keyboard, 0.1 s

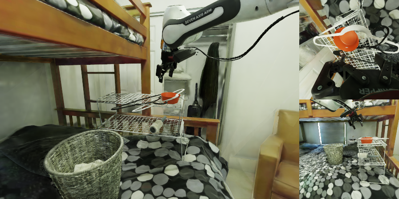R 89 56 807, -4 89 45, -69 30 -66, 84. Camera 556, 0 21 98, 100 0 0

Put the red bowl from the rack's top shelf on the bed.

> f13 w3 x41
